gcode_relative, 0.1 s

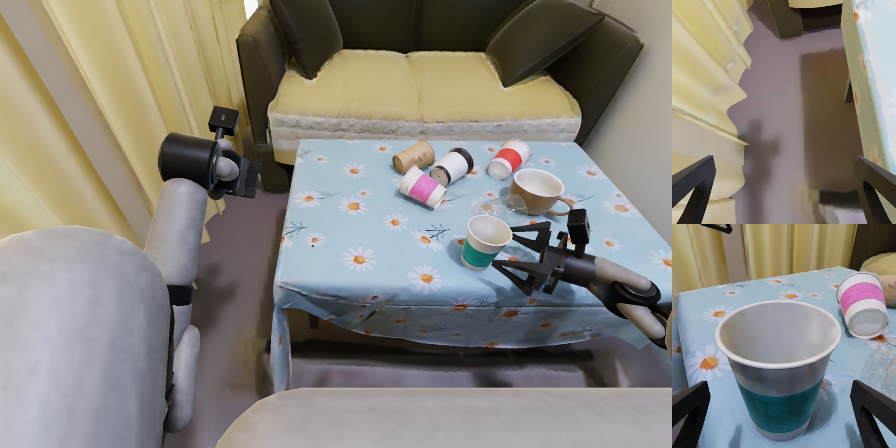R 465 -255 63, 50 86 -12, 86 -51 0, 89. L 589 274 134, 74 11 -66, -4 -98 -21, 89. Base. Camera 64 59 534, 70 0 -71, 0 -100 0

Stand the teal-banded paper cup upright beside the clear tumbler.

T1 G91 G1 X-4.7 Y-13.4 Z9.1 A-0.3 B0.2 C-0.5 S90.0
T2 G91 G1 X0.0 Y0.0 Z0.0 A0.0 B0.0 C0.0 S89.7
